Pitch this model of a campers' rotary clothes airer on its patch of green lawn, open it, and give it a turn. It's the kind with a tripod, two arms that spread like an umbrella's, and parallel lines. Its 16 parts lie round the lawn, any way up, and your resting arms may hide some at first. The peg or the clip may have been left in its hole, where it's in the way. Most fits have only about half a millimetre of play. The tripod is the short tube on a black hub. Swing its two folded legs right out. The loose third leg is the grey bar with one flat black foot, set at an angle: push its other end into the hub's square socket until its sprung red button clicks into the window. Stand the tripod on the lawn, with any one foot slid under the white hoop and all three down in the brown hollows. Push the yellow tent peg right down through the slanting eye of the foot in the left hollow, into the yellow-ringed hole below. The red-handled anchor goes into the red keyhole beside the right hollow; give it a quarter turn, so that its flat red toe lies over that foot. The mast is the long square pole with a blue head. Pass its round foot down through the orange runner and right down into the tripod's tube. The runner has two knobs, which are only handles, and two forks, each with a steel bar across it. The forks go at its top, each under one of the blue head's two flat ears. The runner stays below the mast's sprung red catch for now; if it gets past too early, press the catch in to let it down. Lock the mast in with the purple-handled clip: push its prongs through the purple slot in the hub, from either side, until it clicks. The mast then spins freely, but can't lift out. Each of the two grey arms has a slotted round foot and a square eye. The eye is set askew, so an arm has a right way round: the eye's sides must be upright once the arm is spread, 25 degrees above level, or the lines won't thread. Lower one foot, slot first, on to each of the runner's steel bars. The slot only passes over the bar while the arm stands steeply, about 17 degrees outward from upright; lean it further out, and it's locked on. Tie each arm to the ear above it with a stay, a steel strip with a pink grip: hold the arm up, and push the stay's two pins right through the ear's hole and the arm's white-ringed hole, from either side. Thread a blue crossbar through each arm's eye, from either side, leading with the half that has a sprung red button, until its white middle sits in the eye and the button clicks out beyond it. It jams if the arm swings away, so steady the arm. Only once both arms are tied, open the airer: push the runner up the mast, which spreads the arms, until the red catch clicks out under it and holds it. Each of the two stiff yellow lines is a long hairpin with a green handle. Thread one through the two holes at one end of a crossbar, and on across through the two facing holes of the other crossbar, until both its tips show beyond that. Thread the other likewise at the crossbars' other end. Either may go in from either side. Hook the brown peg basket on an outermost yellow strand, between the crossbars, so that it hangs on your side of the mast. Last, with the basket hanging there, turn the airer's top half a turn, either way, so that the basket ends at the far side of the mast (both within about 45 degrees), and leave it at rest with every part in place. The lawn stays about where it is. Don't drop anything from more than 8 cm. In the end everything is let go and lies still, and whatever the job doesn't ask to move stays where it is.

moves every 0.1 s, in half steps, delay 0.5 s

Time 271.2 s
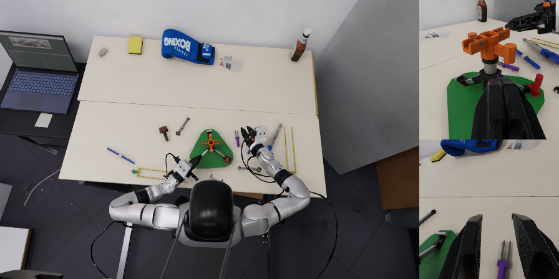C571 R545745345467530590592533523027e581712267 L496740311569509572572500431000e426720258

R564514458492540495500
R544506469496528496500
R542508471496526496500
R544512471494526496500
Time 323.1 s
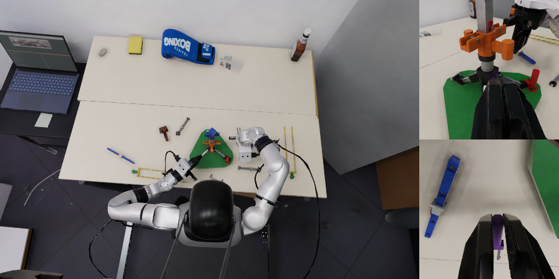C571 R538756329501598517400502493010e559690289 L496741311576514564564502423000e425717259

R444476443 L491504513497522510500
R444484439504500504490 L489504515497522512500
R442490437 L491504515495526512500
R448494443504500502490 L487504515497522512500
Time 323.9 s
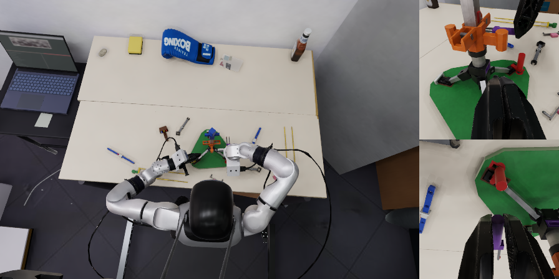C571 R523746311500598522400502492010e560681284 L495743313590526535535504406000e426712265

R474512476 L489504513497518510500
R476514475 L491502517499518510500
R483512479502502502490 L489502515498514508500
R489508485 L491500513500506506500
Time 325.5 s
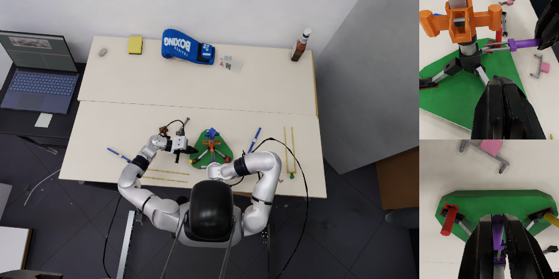C571 R509752299500597525400502492010e549683290 L492746316590543492492499400000e433714278

L499490510
L501490510
L501490510
L499490510
L499490510
L501490510
L501490510
R498502498 L499490510
R496504496 L501490510
R496502498 L501490510
L501490510
L501490510
L499490510
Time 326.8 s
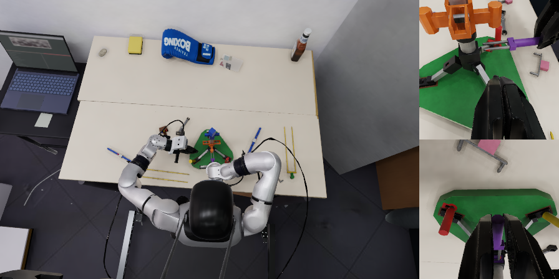C571 R508753299499597525400501492010e548683290 L492746316590543492492499400000e433714279

L498492508
L500494506
L500492504
L500492504
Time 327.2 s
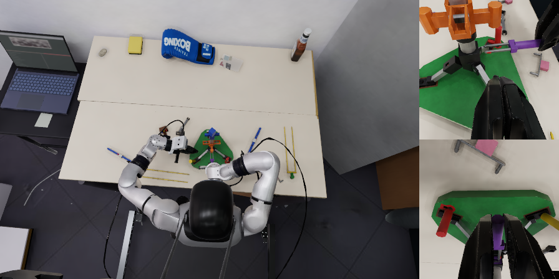C571 R508753299499597525400501492010e548683290 L492746316590543492492499400000e433714279

L500494504
L500494504
L500494504
L500494504
L500494504
L500494504
L500496502
L500496502
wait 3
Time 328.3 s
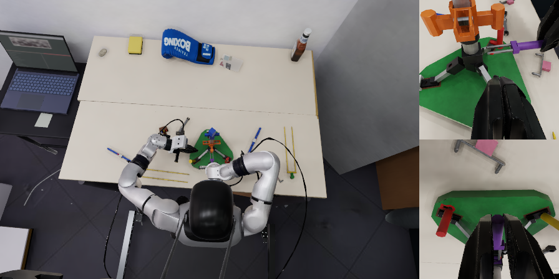C571 R508753299499597525400501492010e548683290 L492745317590543493492500400000e433714279

hold
R500500504
R500500508
R501500512
R503500512
R503500516
R503502520
R502502528
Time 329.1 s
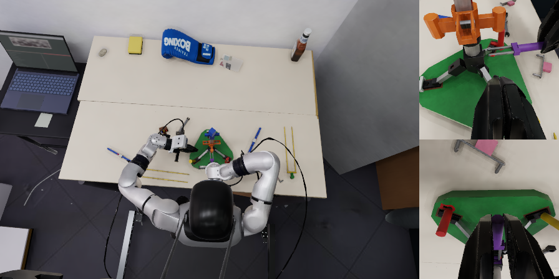C571 R508753299499597525400501492010e548683290 L492745317590542493492500400000e434714279

R502500534502500502490
R500498526
R499500522
R499500522
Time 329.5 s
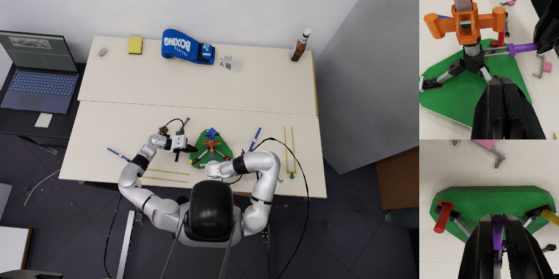C571 R508753301499597524400502491010e548683290 L492745317590542493492500400000e433714279

R499500524500500500490
R501498520
R501500518
R499500518
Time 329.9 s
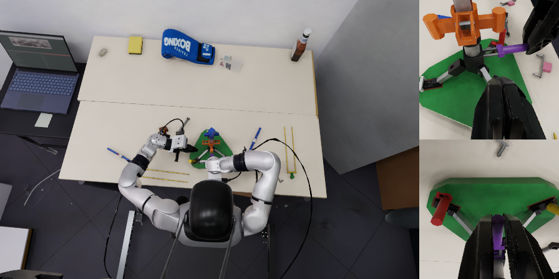C571 R508753305499597524400501491010e548684290 L492745317590542493492500400000e433714279

R499500516
R501500510
R500500506
R500500504
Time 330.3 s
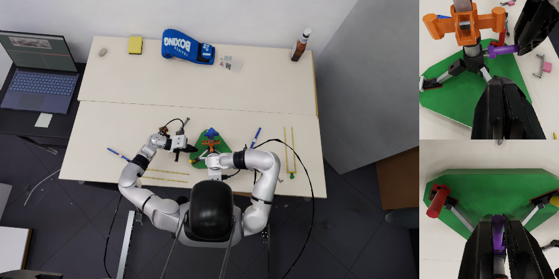C571 R508753308499597523400501490010e548684290 L492745317590542493492500400000e433714279

R500500504
R500500504
R500500504
R500500504
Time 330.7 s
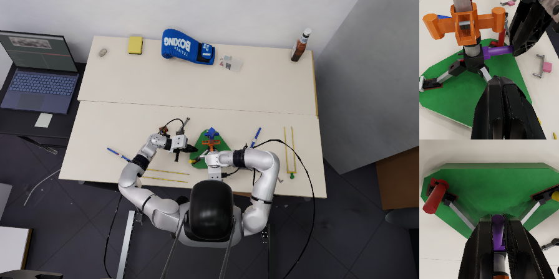C571 R507753309499597523400501491010e548685291 L492745317590542493492500400000e433714279

R500500504
R500500504
R500500504
R500500504
R500500504
R500498504
R500498504502500502514
R500498504502500502514
R502500502500500500510
R504502496
R504502494
R504502494
R504502494
R503476486
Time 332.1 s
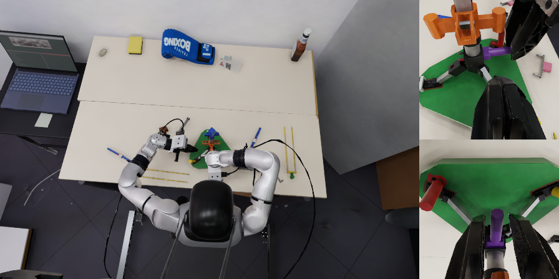C571 R507753310498597525400500491022e548685291 L492745317590542493492500400000e433714279

R505450480
R501458478
R499482480
R499498486
R499500488
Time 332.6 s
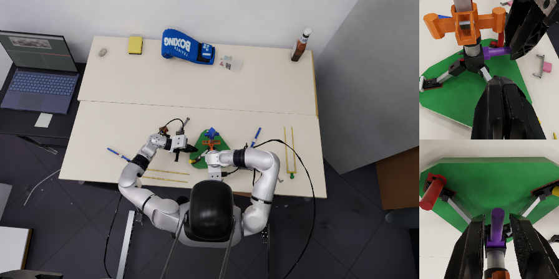C571 R507752311498597526400500491022e548684290 L492745317590542493492500400000e433714279

R499498490
R499498490
R499500490
R499500490
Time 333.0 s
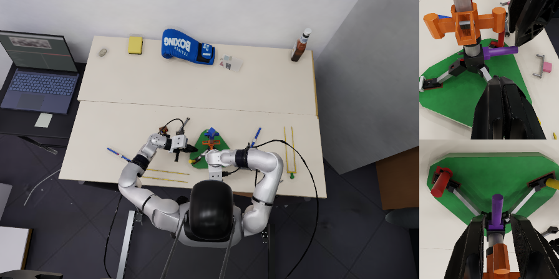C571 R507747310498597526400500491022e549681289 L492745317590542493492500400000e433714279

R499498490
R499498490
R499498490
R499500490
R499500490
R500498492
R500498492
R500500492
R500498494
R500498494
